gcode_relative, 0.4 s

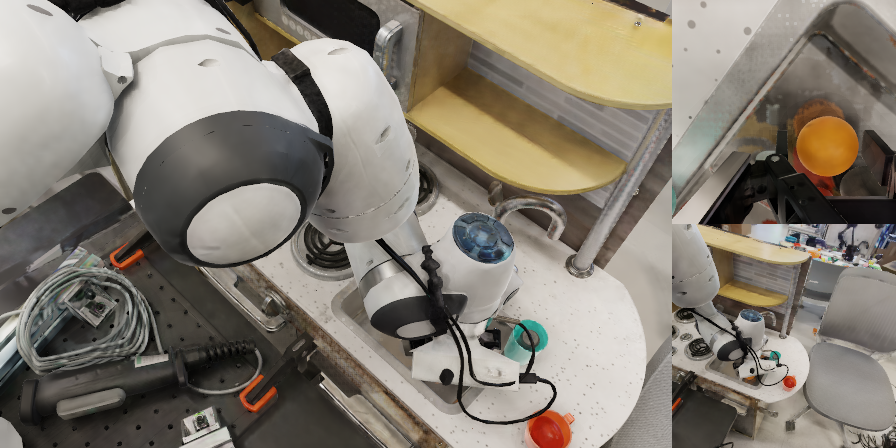R 561 -201 -46, 0 0 -100, -65 76 0, 57. Camera 181 -373 856, 39 42 -82, 73 -68 0

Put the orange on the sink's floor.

G91 G1 X-4.1 Y1.7 Z22.6 A-0.2 B-0.3 C-3.3 S56.7
